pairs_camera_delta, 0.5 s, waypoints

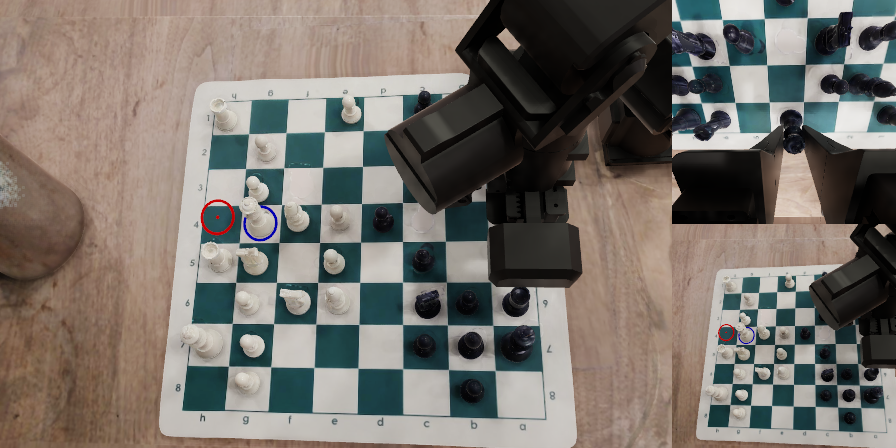R 153 -20 557, 12 35 93, 5 -94 35, 14. Camera 575, -13 -34 -93

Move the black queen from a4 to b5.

position x=-2 y=-5 z=-13 rotation rx=+0.4 ry=+0.0 rz=-0.1 grip=-4
